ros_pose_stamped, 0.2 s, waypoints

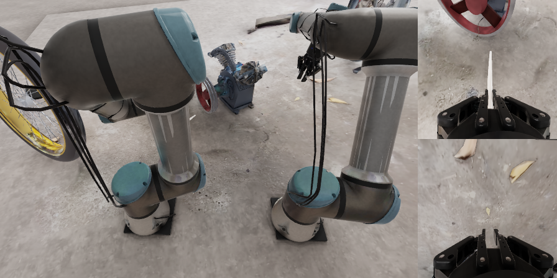R 665 -392 134, -15 25 -96, -86 -51 0, 25. L 379 204 58, 14 -15 -98, -72 -70 0, 12. Camera -334 -3 754, 68 6 -73, 5 -100 -3
right_pose: {position: {x: 0.6647, y: -0.3924, z: 0.1338}, orientation: {x: -0.859, y: 0.490, z: 0.131, w: 0.073}}
right_gripper: {position: 0.0250}
left_pose: {position: {x: 0.3791, y: 0.2039, z: 0.0581}, orientation: {x: 0.916, y: -0.388, z: 0.092, w: 0.041}}
left_gripper: {position: 0.0124}

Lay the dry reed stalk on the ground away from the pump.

right_pose: {position: {x: 0.6647, y: -0.3924, z: 0.1337}, orientation: {x: -0.859, y: 0.490, z: 0.130, w: 0.073}}
left_pose: {position: {x: 0.3382, y: 0.2457, z: 0.0387}, orientation: {x: 0.921, y: -0.390, z: 0.016, w: 0.010}}
left_gripper: {position: 0.0000}
